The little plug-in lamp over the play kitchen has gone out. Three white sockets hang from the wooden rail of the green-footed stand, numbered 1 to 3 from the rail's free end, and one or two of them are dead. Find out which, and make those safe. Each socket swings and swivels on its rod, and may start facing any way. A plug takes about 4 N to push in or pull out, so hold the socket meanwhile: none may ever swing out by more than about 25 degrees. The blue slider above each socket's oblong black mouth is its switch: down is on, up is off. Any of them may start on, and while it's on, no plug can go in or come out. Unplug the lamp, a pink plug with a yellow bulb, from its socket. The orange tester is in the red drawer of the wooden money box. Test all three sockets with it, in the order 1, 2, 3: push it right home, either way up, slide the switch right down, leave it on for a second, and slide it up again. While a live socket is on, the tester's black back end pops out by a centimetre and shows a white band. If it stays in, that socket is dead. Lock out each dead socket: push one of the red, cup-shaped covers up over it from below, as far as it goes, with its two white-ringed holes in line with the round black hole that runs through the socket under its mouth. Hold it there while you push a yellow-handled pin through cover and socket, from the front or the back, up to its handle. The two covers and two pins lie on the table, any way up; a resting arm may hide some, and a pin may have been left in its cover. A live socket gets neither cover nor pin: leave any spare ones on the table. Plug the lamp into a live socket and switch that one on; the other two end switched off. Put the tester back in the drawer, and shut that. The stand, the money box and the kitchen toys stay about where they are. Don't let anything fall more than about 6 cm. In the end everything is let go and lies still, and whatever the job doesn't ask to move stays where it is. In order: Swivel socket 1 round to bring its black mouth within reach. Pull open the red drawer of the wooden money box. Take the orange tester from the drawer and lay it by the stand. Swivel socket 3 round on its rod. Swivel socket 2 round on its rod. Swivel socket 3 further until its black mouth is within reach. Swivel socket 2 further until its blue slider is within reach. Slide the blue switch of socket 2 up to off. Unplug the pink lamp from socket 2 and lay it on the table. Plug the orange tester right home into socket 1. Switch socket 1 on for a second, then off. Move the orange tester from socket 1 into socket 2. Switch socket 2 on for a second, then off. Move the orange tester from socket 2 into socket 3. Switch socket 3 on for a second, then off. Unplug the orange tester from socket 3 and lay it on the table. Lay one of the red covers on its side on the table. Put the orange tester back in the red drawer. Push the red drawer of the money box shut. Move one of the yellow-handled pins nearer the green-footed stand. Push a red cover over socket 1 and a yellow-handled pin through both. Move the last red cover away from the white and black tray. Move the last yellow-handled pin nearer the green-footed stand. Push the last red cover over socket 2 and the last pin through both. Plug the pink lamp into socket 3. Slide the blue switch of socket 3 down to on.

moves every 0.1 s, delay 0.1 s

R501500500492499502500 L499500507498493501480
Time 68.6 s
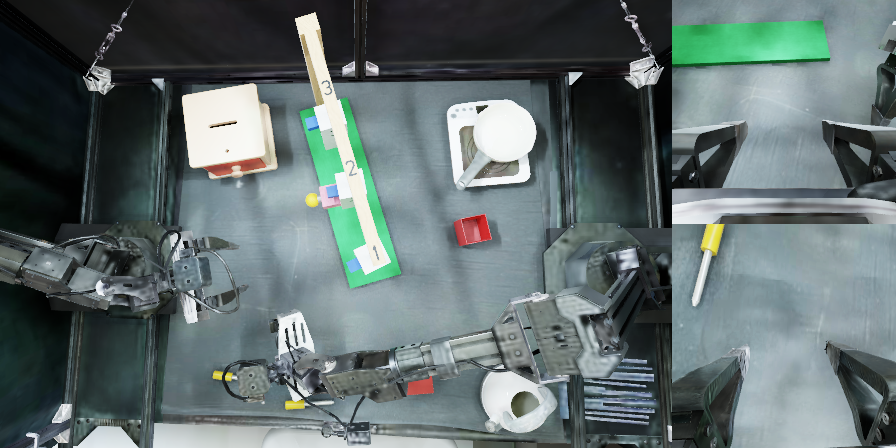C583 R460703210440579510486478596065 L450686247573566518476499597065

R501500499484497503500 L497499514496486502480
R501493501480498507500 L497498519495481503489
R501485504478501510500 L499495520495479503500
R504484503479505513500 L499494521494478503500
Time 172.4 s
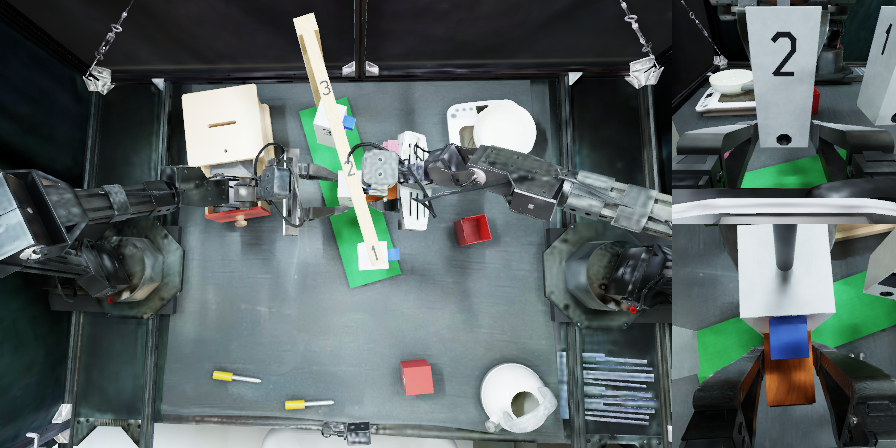C583 R507676278437577501501500600036 L499680279599516500501499600042

R490493492501498503490 L506497492
R493495494501498502490 L505498495500502500490
R495496495 L504498495
R496497496501498501490 L503499497499501500490
R499498498 L503500498
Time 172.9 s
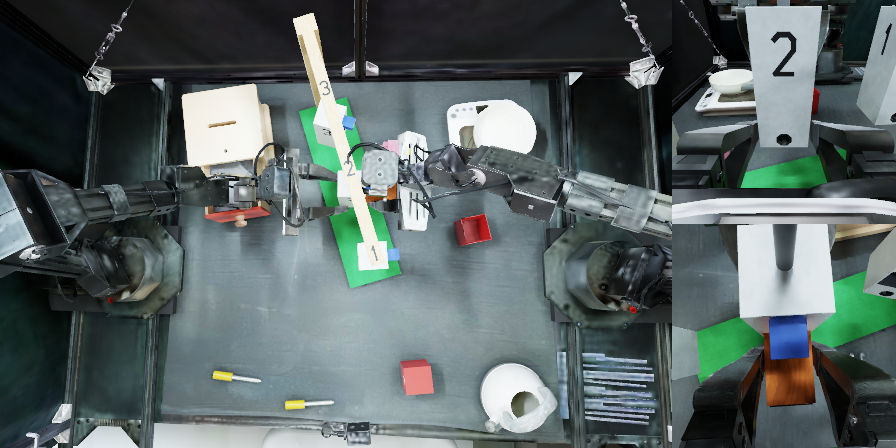C583 R507676278437577501502500600036 L499680279599516499501500600042

R501500500500499500490 L502501500500500501490
R503501500 L501501501
hold
hold
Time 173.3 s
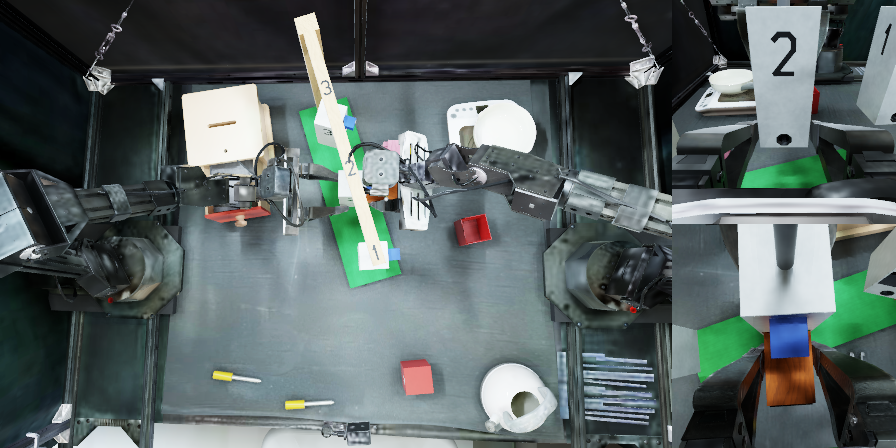C583 R507677278437577500501501600036 L499680279599516499501500600042

hold
hold
R500499500500500499514
R500500500500500499512
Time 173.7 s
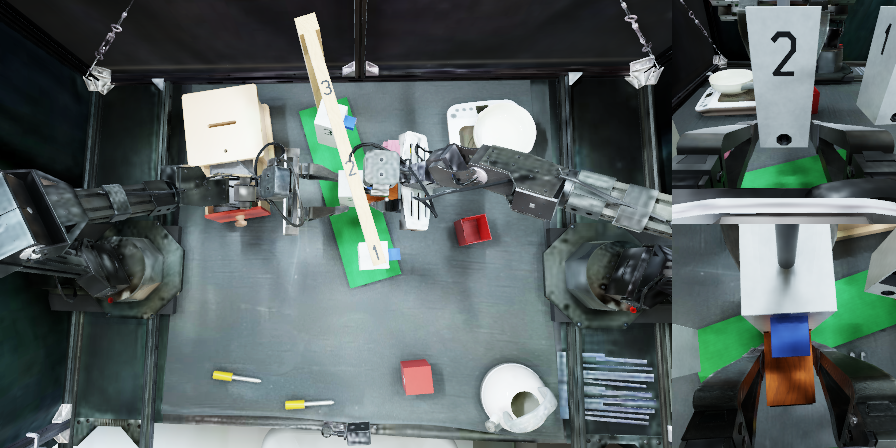C583 R507677278437578500501501600038 L499680279599516499501500600042

R500500500500500500508
hold
hold
hold
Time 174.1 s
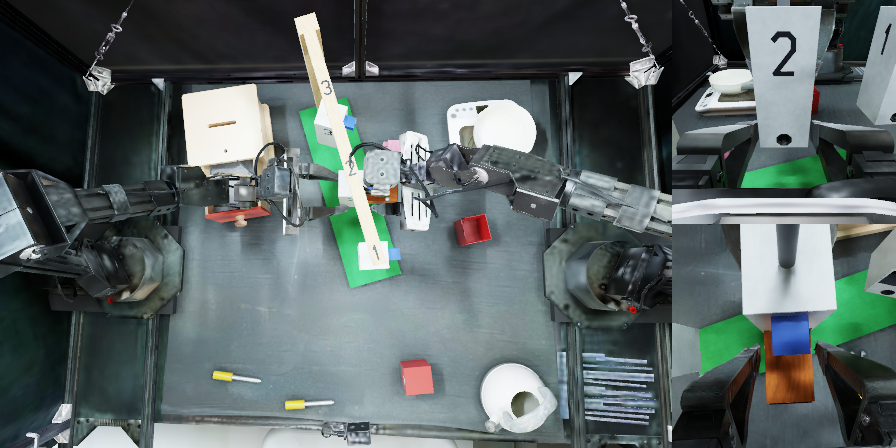C583 R507676278437577500501501600046 L499680279599516499501500600042

R500485500500499502500
R500469499501499505500
R498457499501499507500
R498453500501500508500
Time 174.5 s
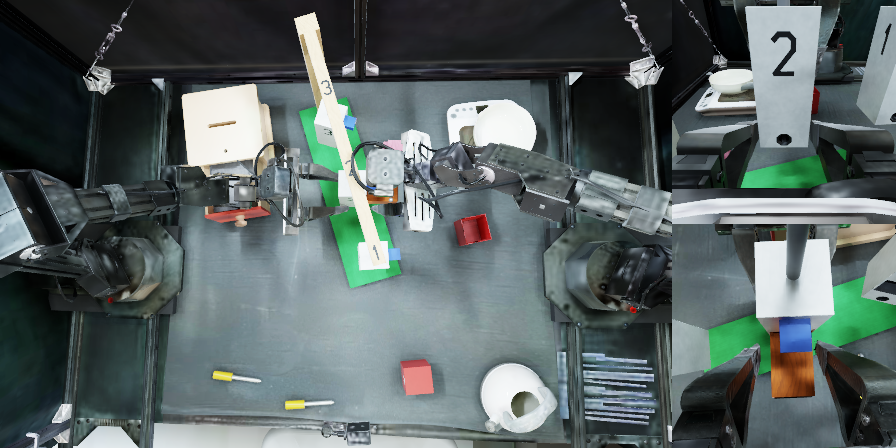C583 R507671277435576499499500600046 L499680279599516499501500600042

R499470501500500505500
R500485503
R500496504499501501464
R499497503500501501464
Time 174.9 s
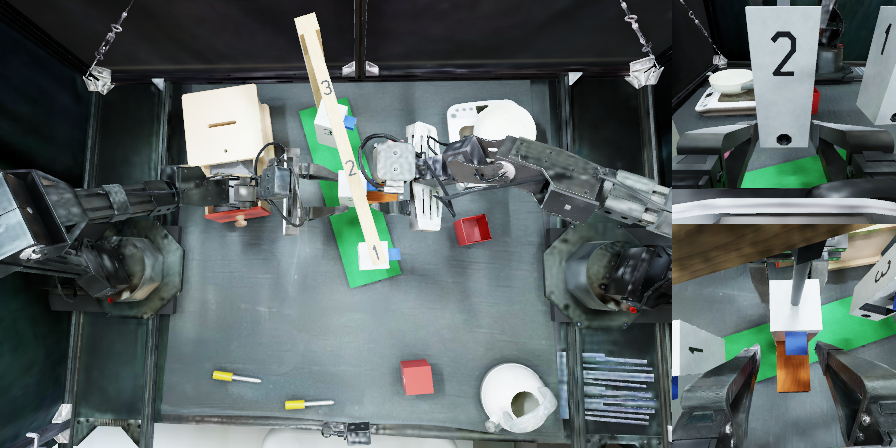C583 R507662276431572499499500600034 L499680279599516499501500600042

R499497503500501501477
R498498497500499500493
R498498497500499500493
R498498497500499500493
R498508498
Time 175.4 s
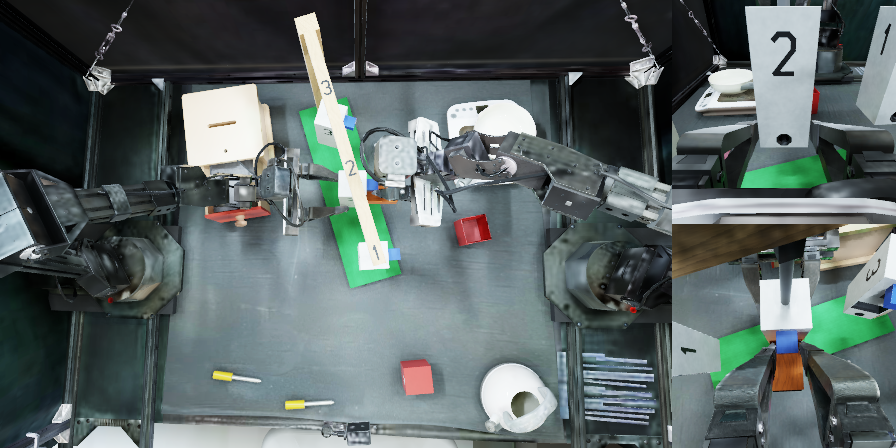C583 R508661278431572500500500600018 L499680279599516499501500600042

R497514498
R497519498
R498517498
R498517497
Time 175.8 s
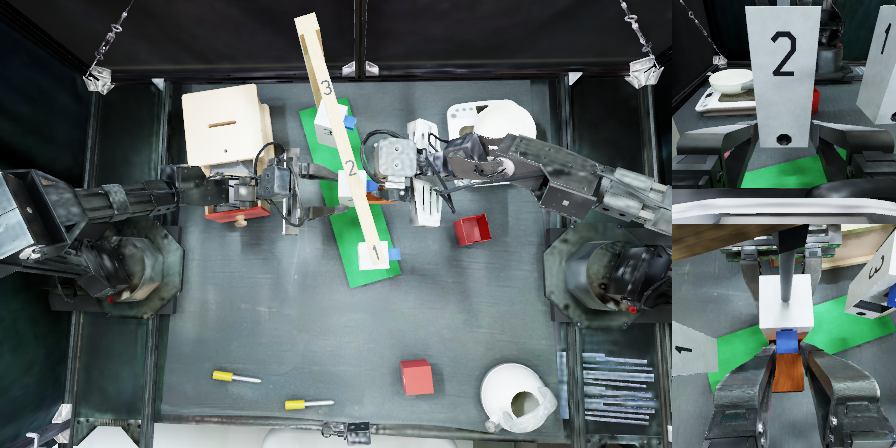C583 R507664278430572500500499600018 L499680279599516499501499600042

R498517497
R497518497
R498517497
R498516497
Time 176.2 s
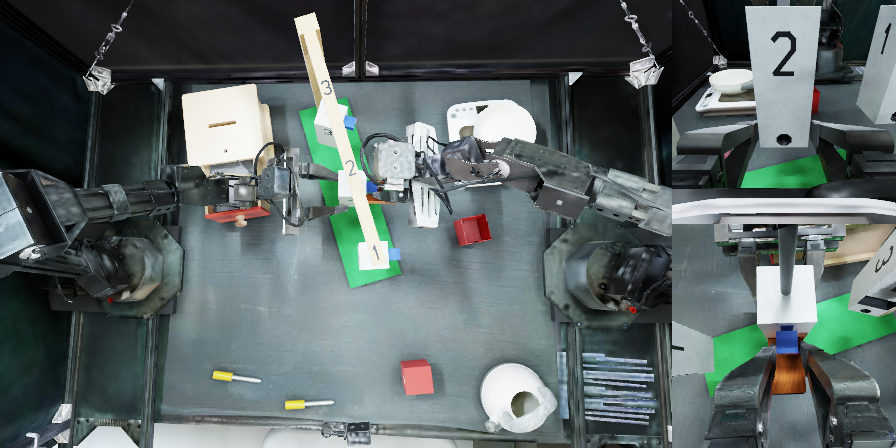C583 R507666278430571500500499600018 L499680279599516499501499600042

R498519497 L502500499
R498520497 L502501499
R499518497 L503501498
R500519496 L503500499
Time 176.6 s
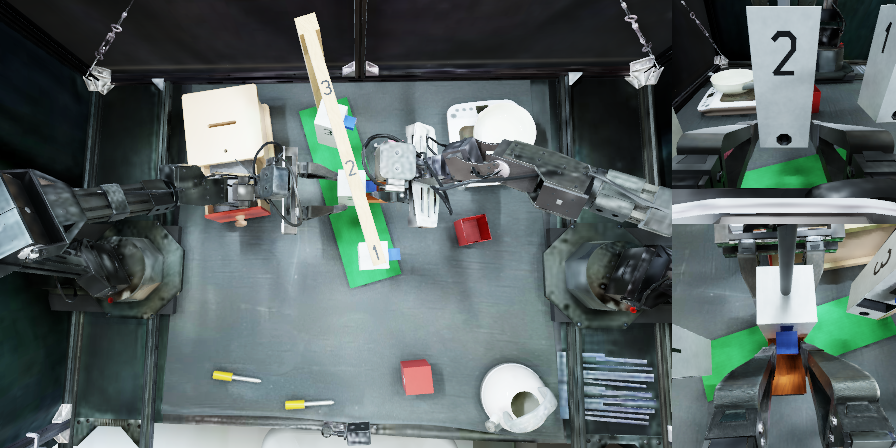C583 R507667278428570501500498600018 L498680280599516500501498600042

R500519496498500497490 L504500498
R500518497498500497490 L504501498
R500519496498500497490 L504500498
R500519496498500497490 L504500498
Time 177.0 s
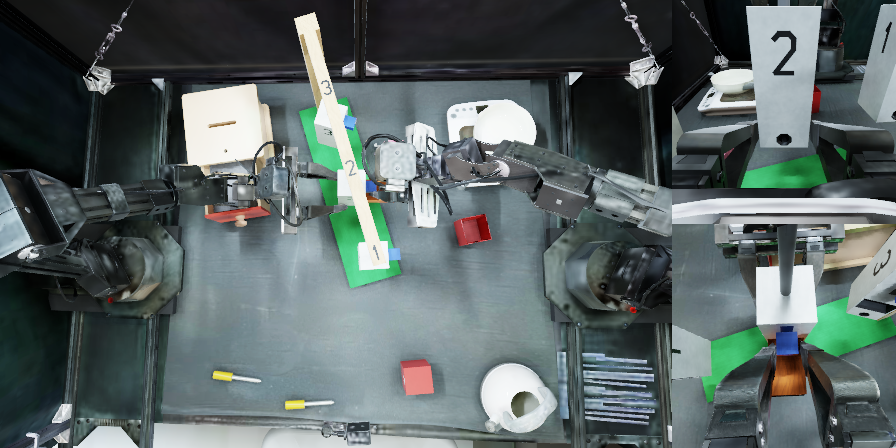C583 R507667278428569501500498600018 L498680280599516500501498600042

R500518496498500497490 L504501498
R500518496498500497490 L504501498
R500519496498500497490 L504500498
R500519496498500497490 L504500498
R500519496498500497490 L504501498
R500518496498500497490 L504500498
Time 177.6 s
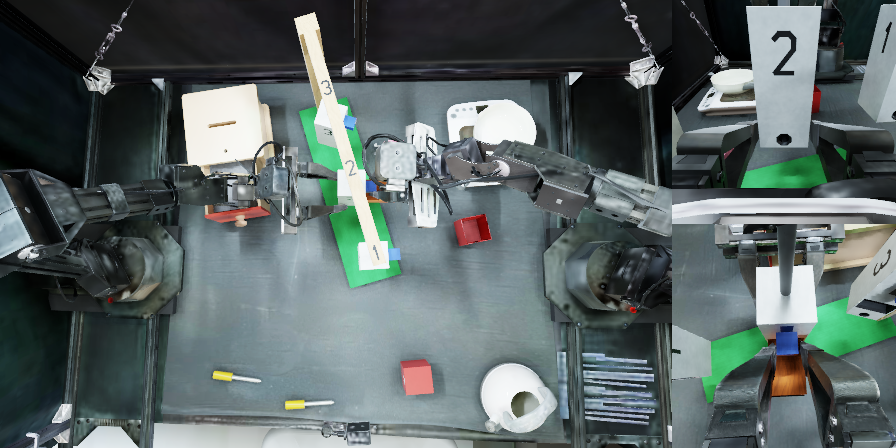C583 R507667278428569501500498600018 L498680280599516500501498600042

R500518496498500497490 L504501498
R500518496498500497490 L504501498
R500518496498500497490 L504501498
R500519496498500497490 L504501498
R500519496498500497490 L504501498
R500518496498500497490 L504500498
R500503498499501497490 L504500498
R499489499499501498490 L504501498
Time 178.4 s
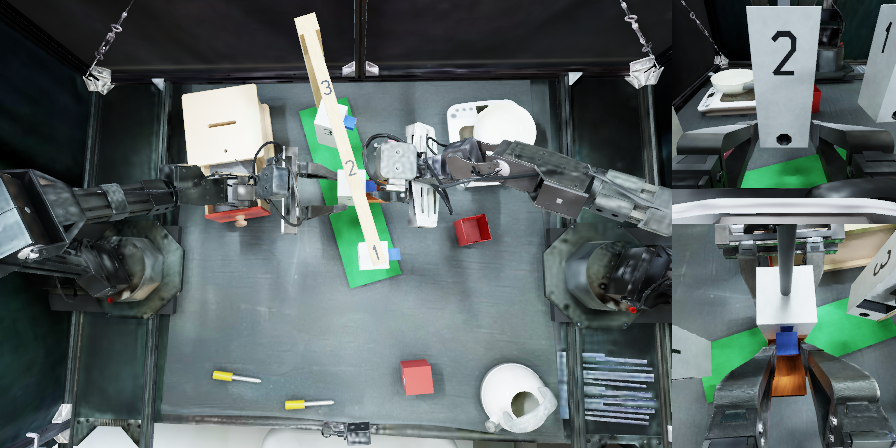C583 R507667278428569501500498600018 L498680280599516500501498600042

R498476501499501500490 L504500498
R497464502 L503500499
R497471503 L503500500
R497483502 L503500500
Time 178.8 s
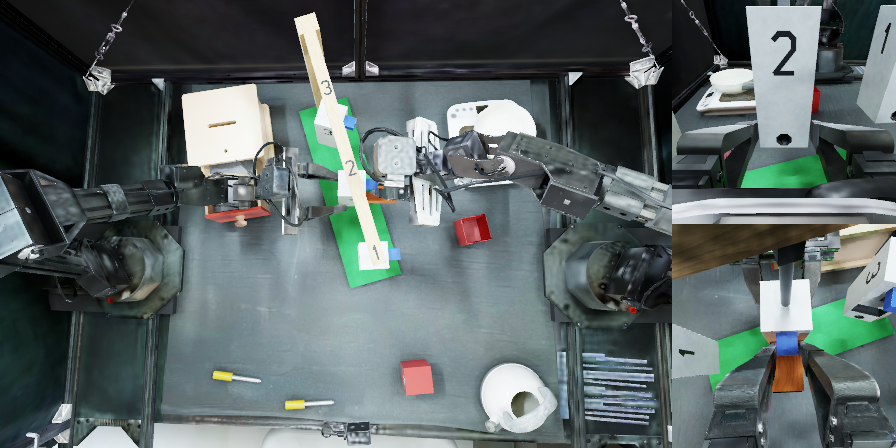C583 R507661278430572500500500600018 L499680279599516499501499600042

R496484503502501504490
R496484503502501505490
R496484503502501505539
R496484503502501505539
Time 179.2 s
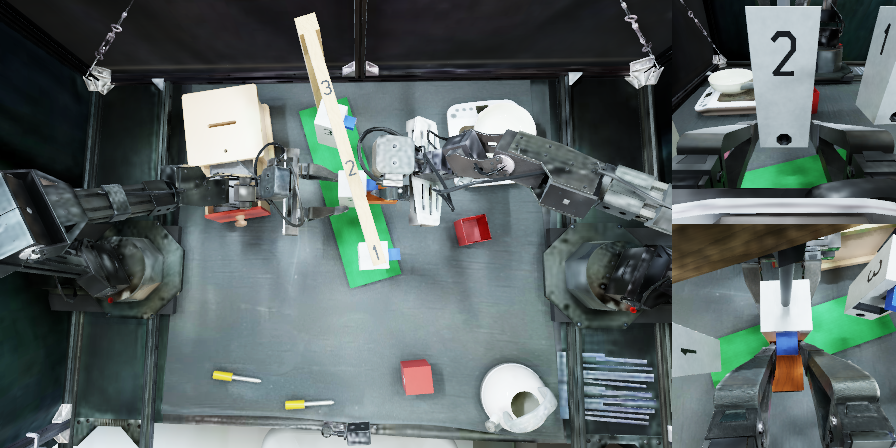C583 R506659278429570500500499600027 L499680279599516499501500600042

R499494503501501502529
R502507502499500498509
R502509502
R502509502
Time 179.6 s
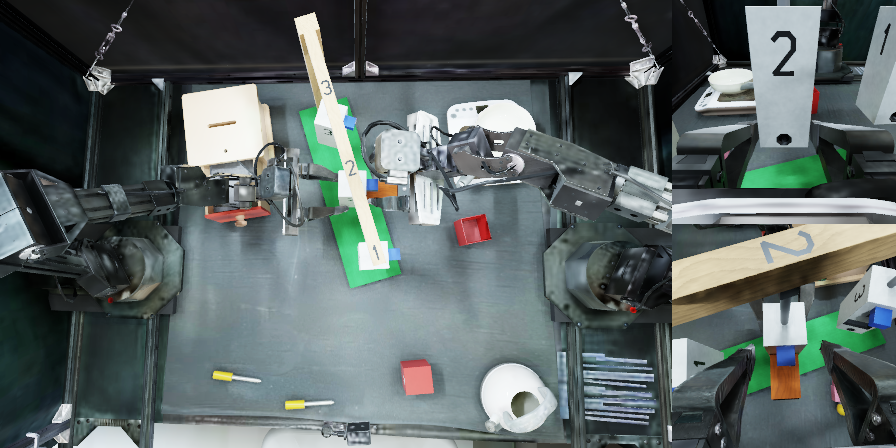C583 R505655278427568501500499600055 L499680279599516499501500600042

R502508502
R503519501
R503532500499500497500
R504541499499500497500
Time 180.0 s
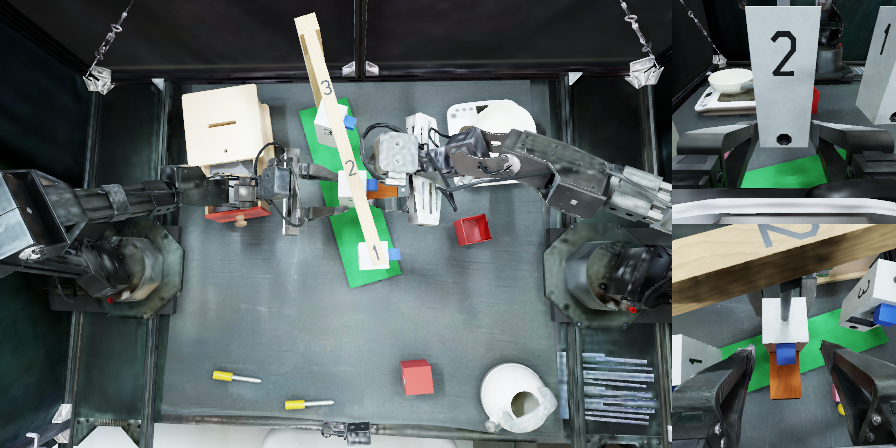C583 R506658278427569501500498600055 L499680279599516499501500600042

R504542498
R504542497498501498500
R503542496498501498500
R502529496
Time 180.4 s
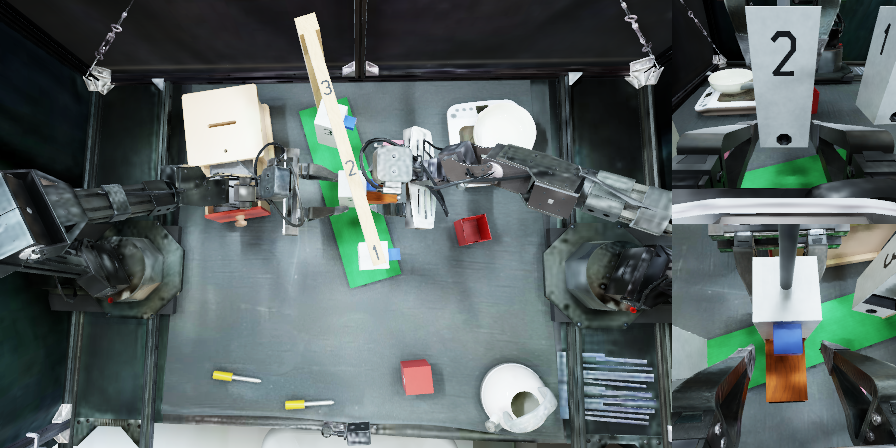C583 R506674278429570501500499600055 L499680279599516499501500600042

R502516496
R502506496
R502505496
R502504496499499499471
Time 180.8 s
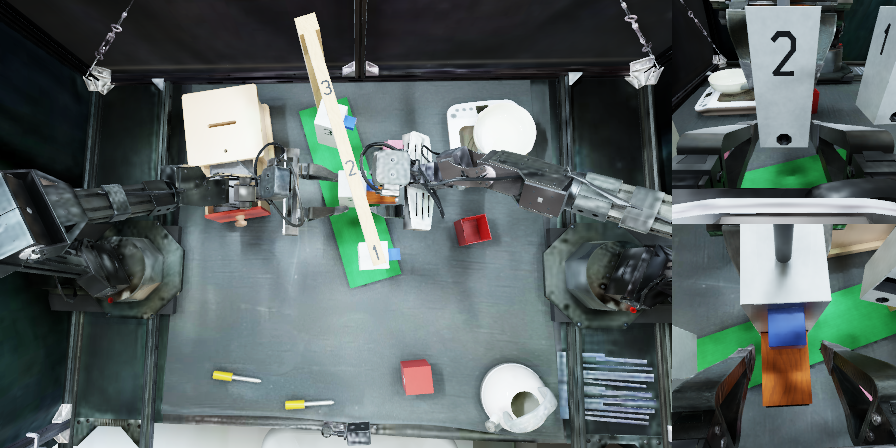C583 R507676278429571501501499600055 L499680279599516499501500600042

R501504496499499499471
R501503497500499499482
R501503497500499499491
R501503498500499499491
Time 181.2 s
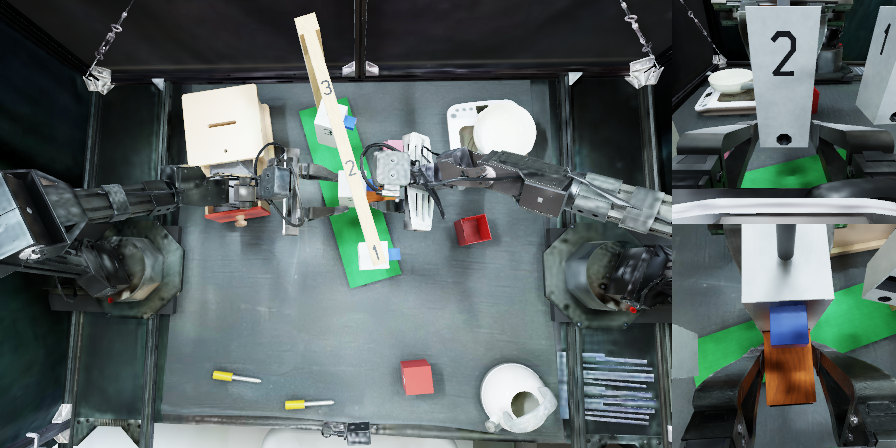C583 R507676278429571500500500600036 L499680279599516499501500600042

R501502497500499499491
R511501498
R522500498
R529497499
R530495500
R526492513
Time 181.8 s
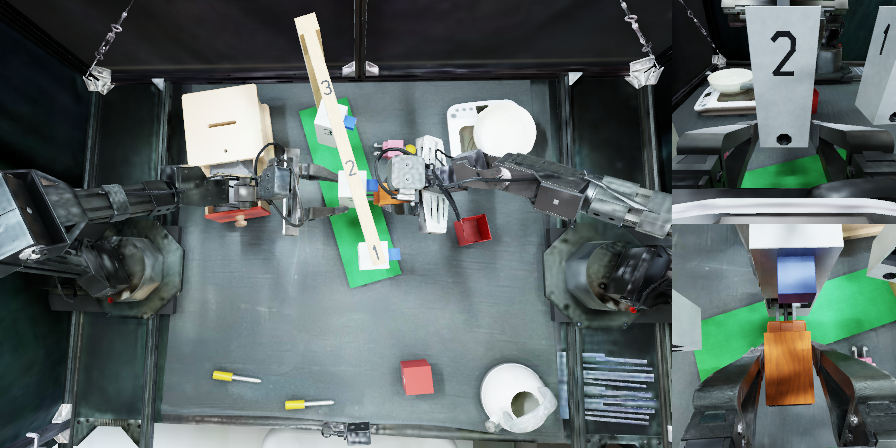C583 R515678276431573498498500600036 L499680279599516499501500600042

R524493528499502501490
R512493541499504500490
R500493545499504500490
R491491539
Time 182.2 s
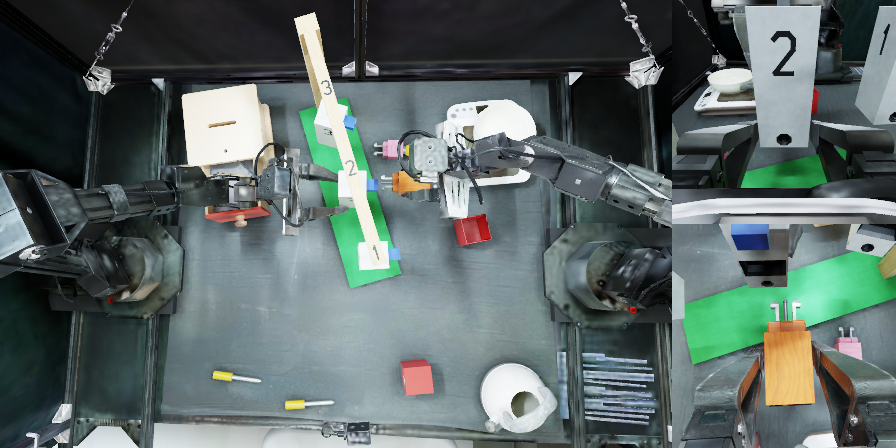C583 R521678286432574498499502600036 L499680279599516499501500600042

R487491539 L501500500500500500524
R484490542500502501490 L501500500500500500523
R485490539 L503496501500500499515
R479490535 L503492502
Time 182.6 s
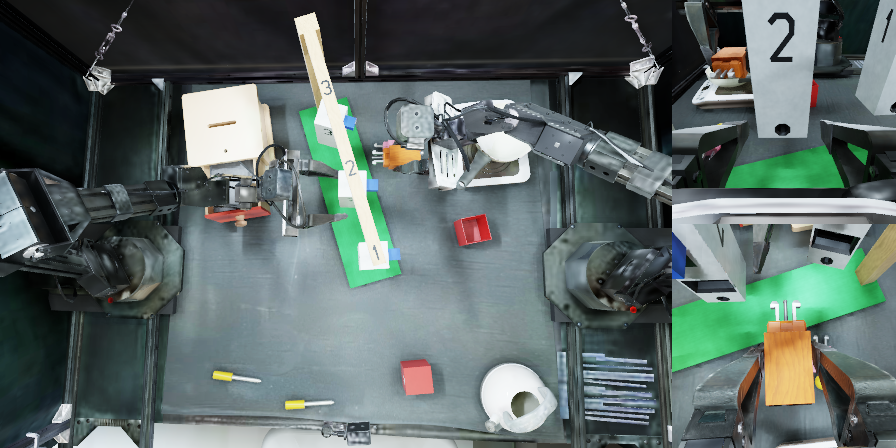C583 R517678295433574497498502600036 L498682278598519499501500600063

R471490532501502501490 L503493502
R475489524 L503493501
R485489515 L488493504500501498500
R493489508 L472493506500503499500
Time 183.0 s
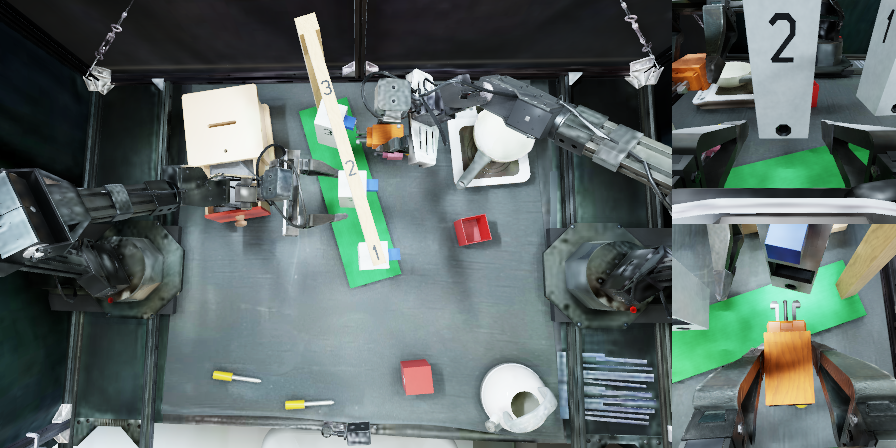C583 R509678304434575498499503600036 L498681278598518497503499600064

R496489506 L464495510500503500500
R496489506 L464496519500504501500
R496489506 L466495522500507502500
R498492504 L469495525500507502500
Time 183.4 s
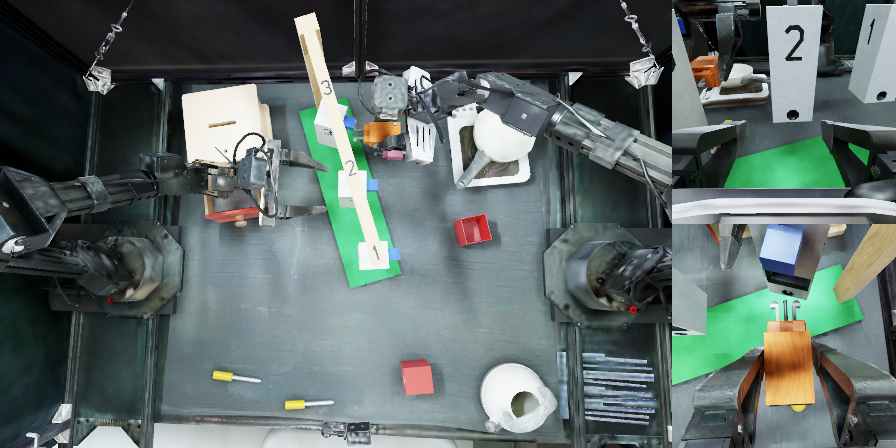C583 R509677304433575498499502600036 L488680282598518493508500600064

R499495503 L475495531501507502500
R500496502 L479496534501508502500
R500496502 L482498535501508502500
R500497501 L489502537500508502500
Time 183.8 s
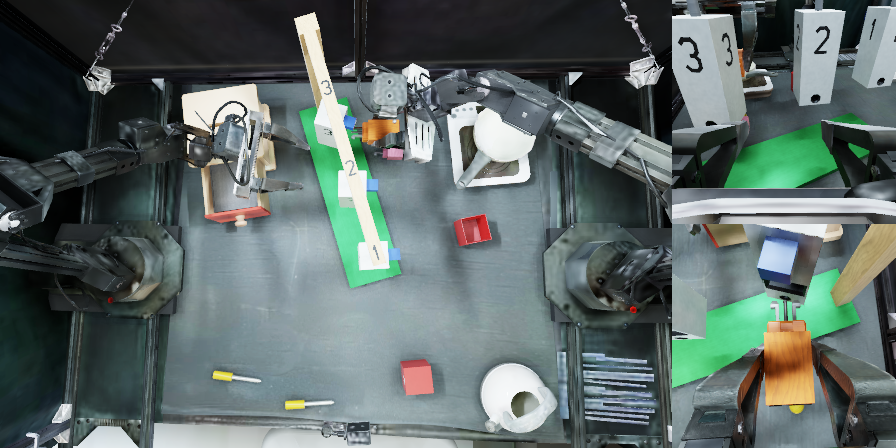C583 R508676305433574498500502600036 L478678294596521483518499598064

R500497501 L495505540500508502500
R501498501 L498505539500508502500
R501498501 L509505531500506502500
R500498500 L518504522500504501500
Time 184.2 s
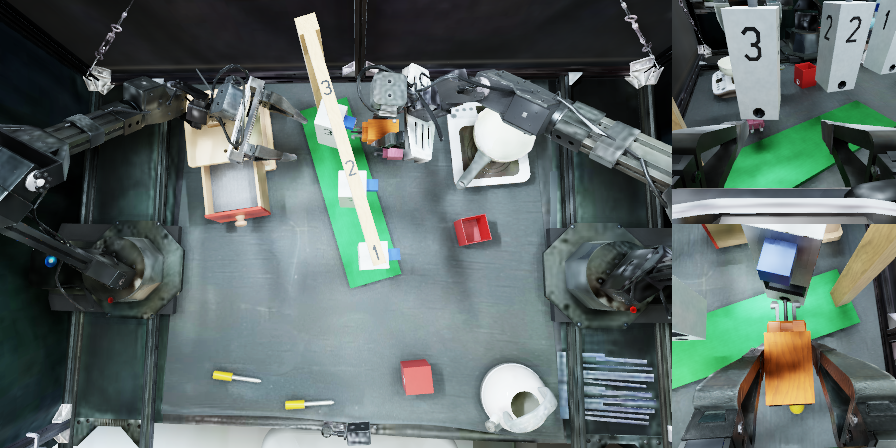C583 R508676305433574499500502600036 L478679306594523474526500596064

L519503513
L519501503
L518500498
L515499498
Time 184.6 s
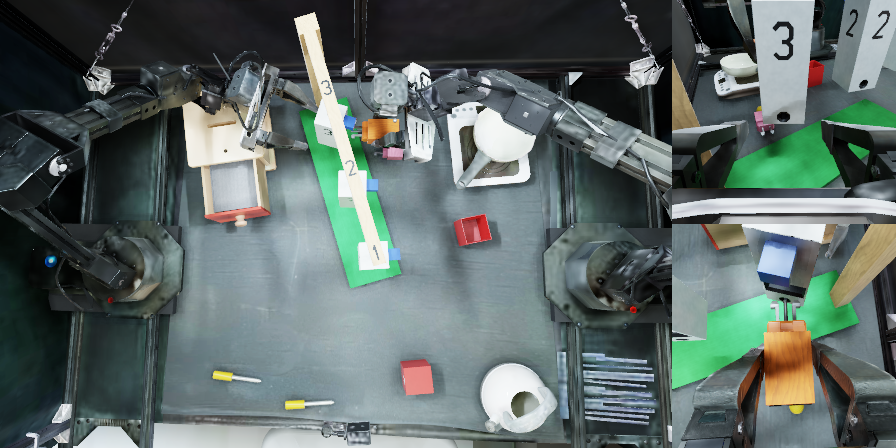C583 R508676305432574499500502600036 L484680310593524472529500596064

L512500499
L511499500
L510499500
L510499499
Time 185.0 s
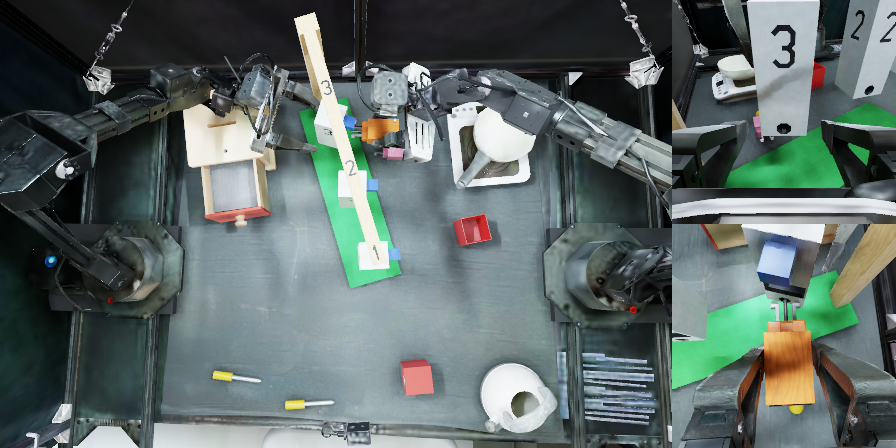C583 R508676305432574499500502600036 L487680308593524471530500596064

L509499499
L506499501
L503498502
L502499502500499500469
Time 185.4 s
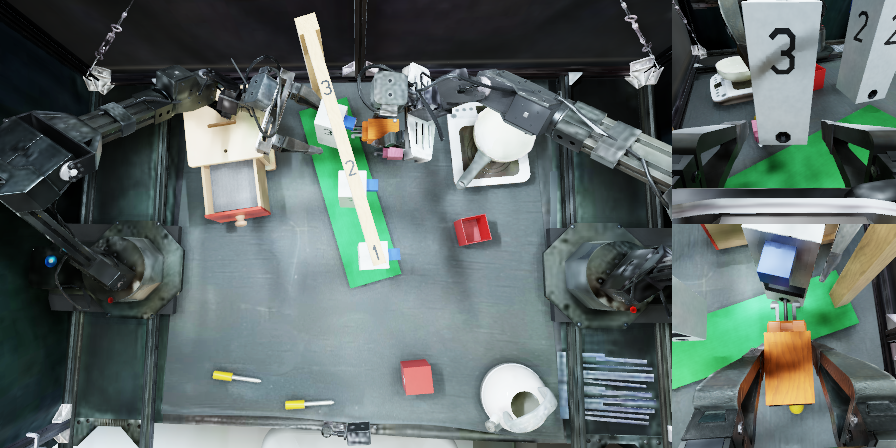C583 R508676305432574499500502600036 L490680308593524471530500595064

L501499502499499500469
L502498502500500500481
L501498502500500500491
L501498502499499500491
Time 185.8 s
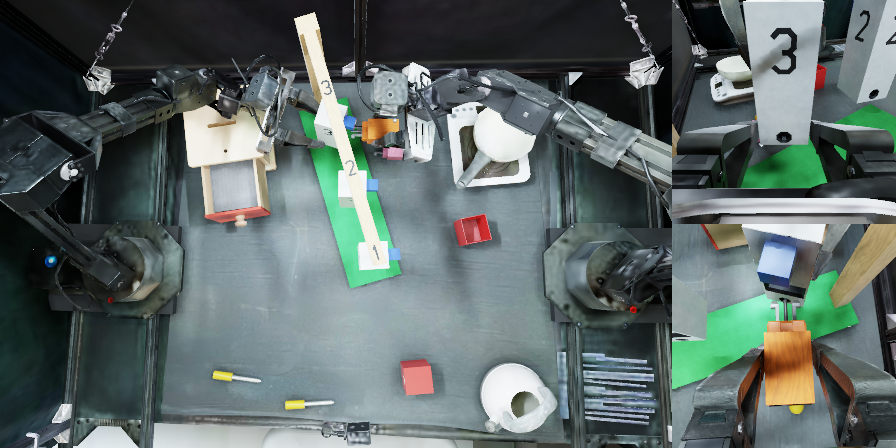C583 R508676305432574499500502600036 L490681308593524471530499595042

L501498501499499500491
L500499501500494500490
L500501500500488500490
L498500500500484500490
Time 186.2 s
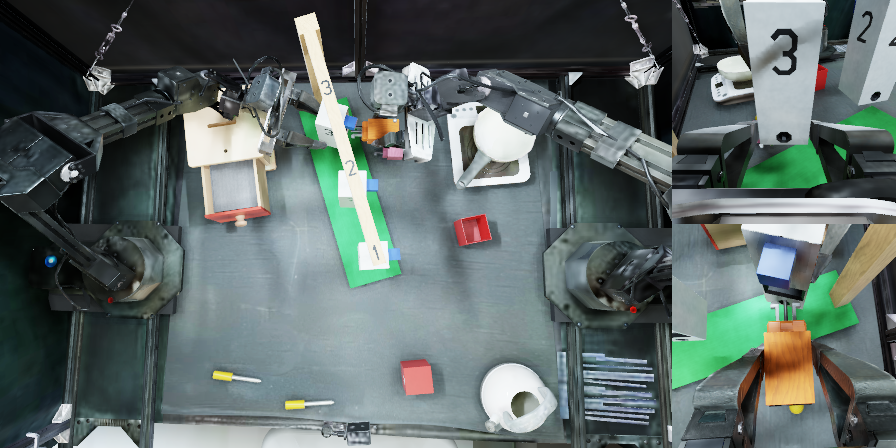C583 R508676305432574499500502600036 L491681308594524474527500596042

L498500500500484500490
L497500500499484500490
L497500500500483500490
L496500501500488500490
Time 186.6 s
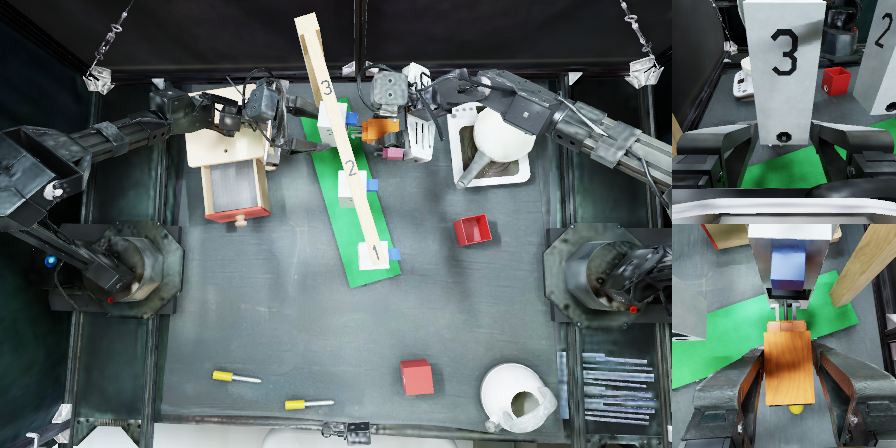C583 R508676305432574499500502600036 L491681308597524492508500600042

L496499501500494500490
L496499500
L496500501
L496500501
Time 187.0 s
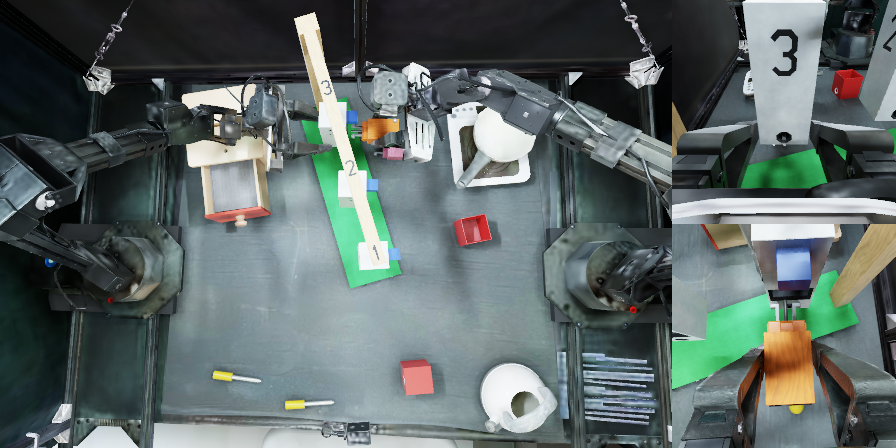C583 R508676305432574499500502600036 L491681307597524499501500600042

L496500501
L496500501
L497500501
L497500501
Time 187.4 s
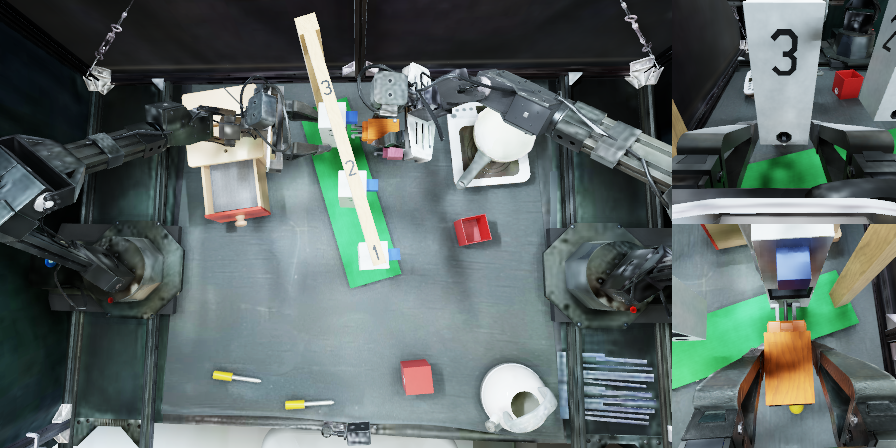C583 R508676305432574499500502600036 L491681307597524499501500600042

L498500501
L498500502
hold
hold
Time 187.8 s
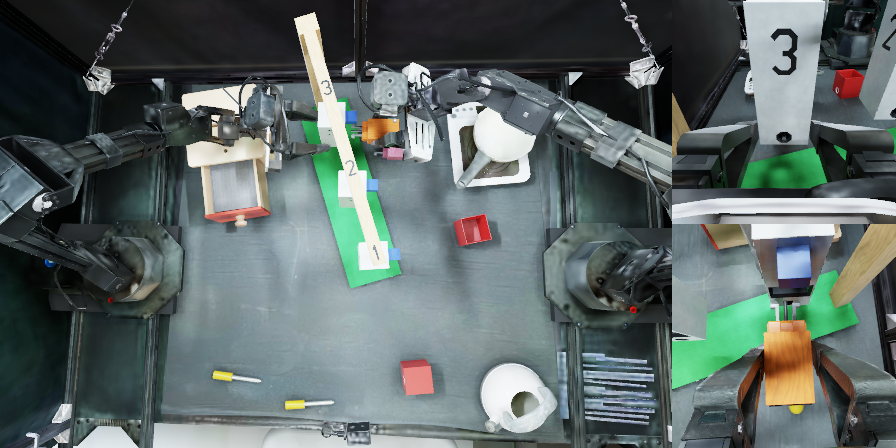C583 R508676305432574499500502600036 L490681307597524500501500600042

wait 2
R496502503501500501490
R492505505502499503490
R493505504
R496505502
R492504502
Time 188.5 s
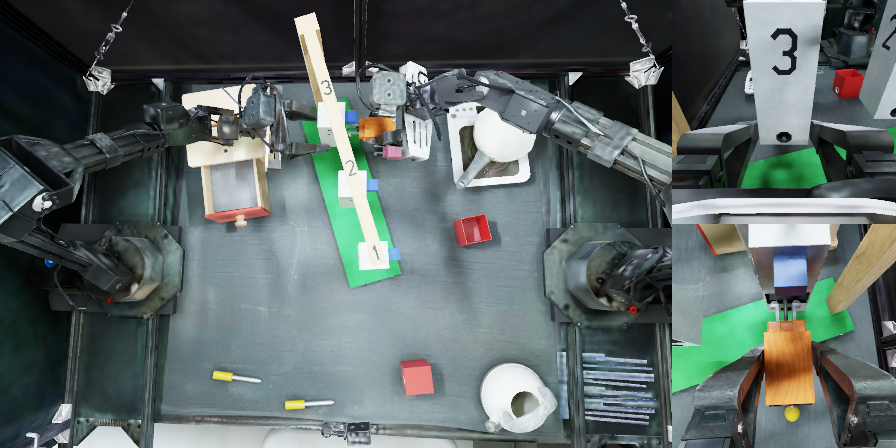C583 R506676306430572500499500600036 L490681308597524499501500600042

R488504501
R487503500
R486503498
R487503498
